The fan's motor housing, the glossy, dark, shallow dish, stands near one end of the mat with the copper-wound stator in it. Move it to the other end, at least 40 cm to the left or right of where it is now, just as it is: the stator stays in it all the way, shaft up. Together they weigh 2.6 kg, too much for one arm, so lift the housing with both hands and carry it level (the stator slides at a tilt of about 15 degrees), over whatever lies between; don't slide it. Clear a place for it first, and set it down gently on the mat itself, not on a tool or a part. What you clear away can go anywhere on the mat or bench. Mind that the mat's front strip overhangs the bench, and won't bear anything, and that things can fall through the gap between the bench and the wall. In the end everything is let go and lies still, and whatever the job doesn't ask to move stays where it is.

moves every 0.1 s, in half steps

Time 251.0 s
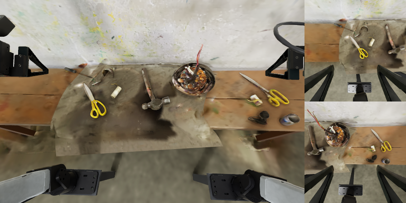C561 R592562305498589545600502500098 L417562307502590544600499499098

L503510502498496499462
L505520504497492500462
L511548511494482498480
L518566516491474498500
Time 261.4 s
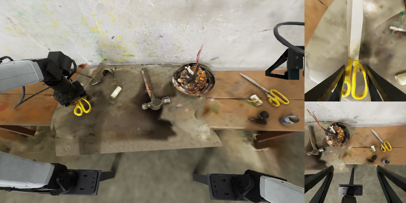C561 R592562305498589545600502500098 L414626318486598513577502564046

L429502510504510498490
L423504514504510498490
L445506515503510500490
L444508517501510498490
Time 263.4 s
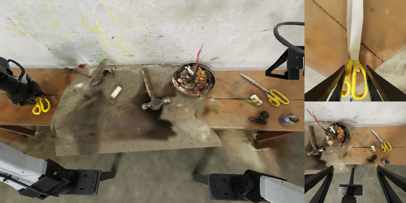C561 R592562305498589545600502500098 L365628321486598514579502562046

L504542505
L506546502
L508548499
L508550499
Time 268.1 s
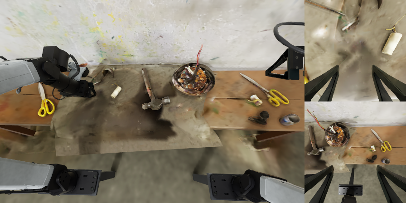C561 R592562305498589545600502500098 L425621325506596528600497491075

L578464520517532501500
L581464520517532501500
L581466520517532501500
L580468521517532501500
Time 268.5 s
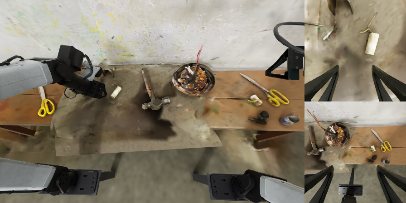C561 R592562305498589545600502500098 L440620326511595530596497472075

L554468522516522499500
L543474523514518498500
L540478524513516500500
L543480523513518500500
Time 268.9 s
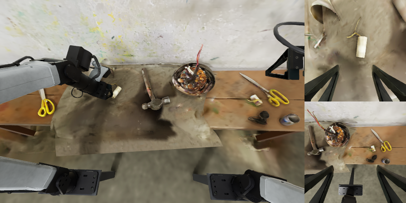C561 R592562305498589545600502500098 L447621327515594531592498462075

L541478522513516500500
L534474524514514498500
L524472524511510499500
L518476522511506499500
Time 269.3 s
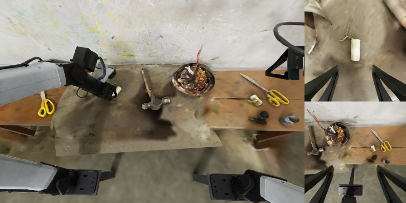C561 R592562305498589545600502500098 L451622327516594531590499456075

L514482521511504499500
L512486520511502499500
L512492517508502499500
L511494511506502499500
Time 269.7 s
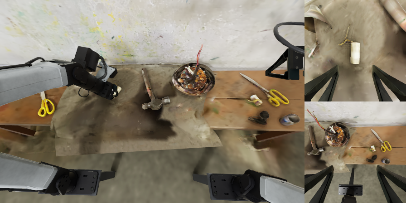C561 R592562305498589545600502500098 L452622329517593533590499455075

L508492506
L506488505
L506486505506500499500
L506486505
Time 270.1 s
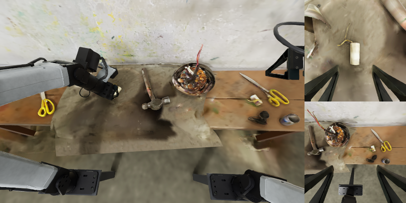C561 R592562305498589545600502500098 L452623329517593533589499455075

L506484505
L504486505
L501486506
L501486506
L501486506
L499486504
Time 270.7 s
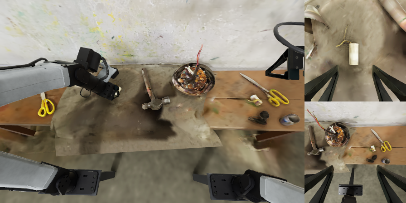C561 R592562305498589545600502500098 L453623329518593533589499455075

L499486504
L499488504
L499494504
hold
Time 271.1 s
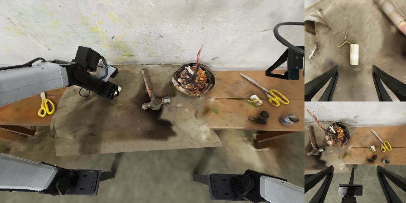C561 R592562305498589545600502500098 L453621330517592534589500455075

hold
hold
L502506507500500500481
L504514511500500500481
L505530519500502500489
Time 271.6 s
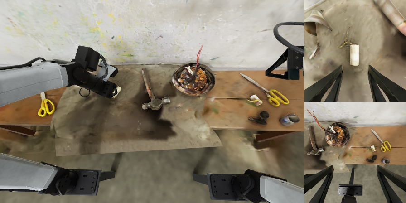C561 R592562305498589545600502500098 L453621330517592535589500455057

L508544522
L508554522
L506550518
L508540516
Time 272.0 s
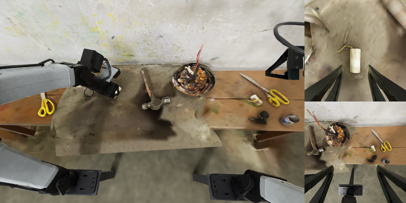C561 R592562305498589545600502500098 L454627333518592535589500455056

L506534512
L505534509
L505530506
L505532504
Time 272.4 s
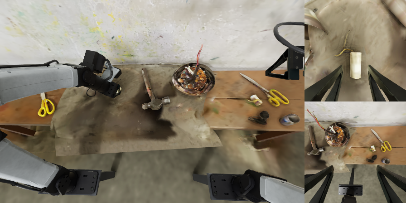C561 R592562305498589545600502500098 L454629335518592536589500455056

L505534504
L505536504
L503532502
L502526501
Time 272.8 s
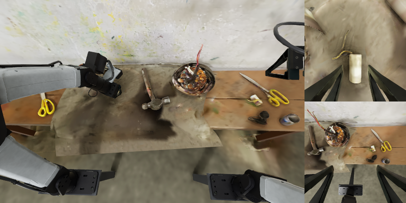C561 R592562305498589545600502500098 L455631336518592536589500455056

L501522498
L501520498
L500522497
L500522497
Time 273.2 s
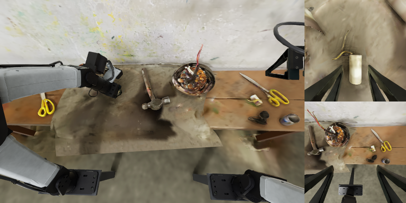C561 R592562305498589545600502500098 L455631336518592536589500455056

L500518497
L500510497
hold
hold
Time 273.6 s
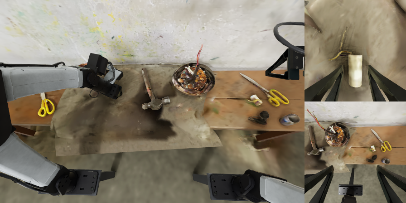C561 R592562305498589545600502500098 L455633336518592535589500455056

hold
L500500500500500500460
L500500500500500500460
L500500500500500500464
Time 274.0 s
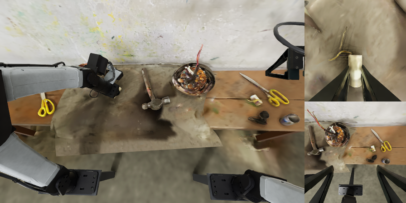C561 R592562305498589545600502500098 L455633336518592535589500455027

L500500500500500500475
L500500500500500500475
L500500500500500500475
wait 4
L502494501
L503486502
L507466508
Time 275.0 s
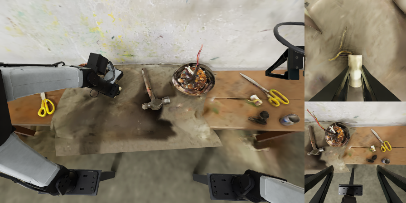C561 R592562305498589545600502500098 L455632336518592535589500454027

L507450511
L505450506
L503458500
L497474490
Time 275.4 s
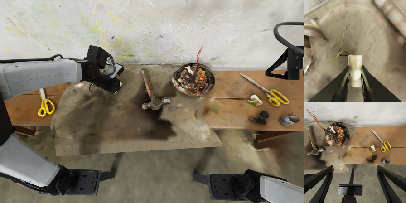C561 R592562305498589545600502500098 L457627339518592536589500454027

L496480489
L496482492
L496482495
L498480496
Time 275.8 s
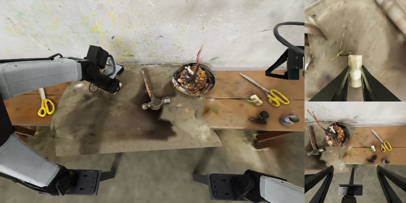C561 R592562305498589545600502500098 L456627338518593533589500454027

L498480499
L498480499
L499480502
L499488502
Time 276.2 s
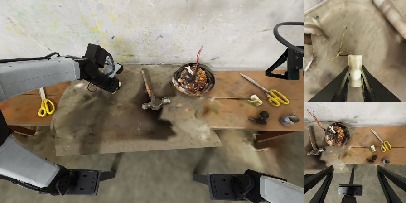C561 R592562305498589545600502500098 L456625338518592534589500454027

L500496500
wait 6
L507502511
L516502522
L530504546
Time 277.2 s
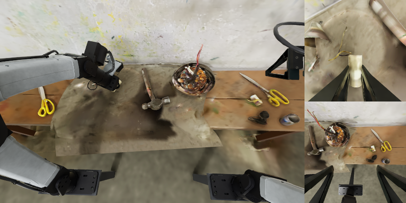C561 R592562305498589545600502500098 L458622340518591537589501455027

L541514565
L539526561493500502490
L538532555493498502490
L536532551492498504490
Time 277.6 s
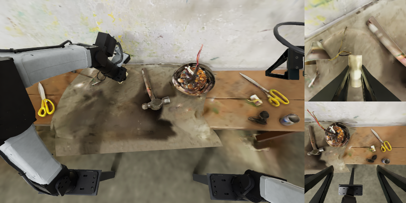C561 R592562305498589545600502500098 L465622352519590538589500454027

L533532551492498504490
L526534541490498503490
L512548517490498503490
L502558501490498503490
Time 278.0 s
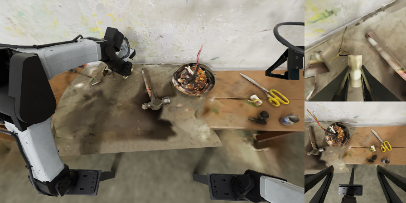C561 R592562305498589545600502500098 L470623359519590538589500454027

L499564494490500503490
L499564494492500504490
L498564496493500502490
L499558494493500502490
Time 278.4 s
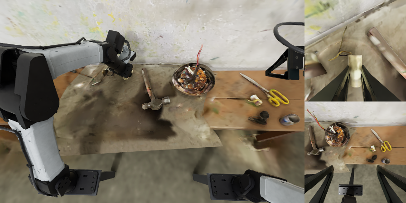C561 R592562305498589545600502500098 L470626359519591537589500455027

L499556494493500502490
L499556494493500502490
L499560494493500502490
L498560493493500502490
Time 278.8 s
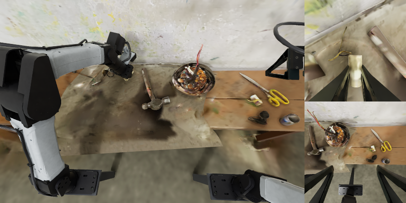C561 R592562305498589545600502500098 L470628360519591537589500455027

L499556492493500502490
L499548492
L498544493
L498542493
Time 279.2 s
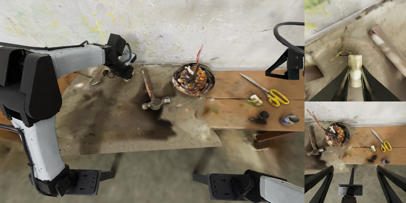C561 R592562305498589545600502500098 L470629360519591537589500455027

L499542492
L497538490
L498524493
L500510497
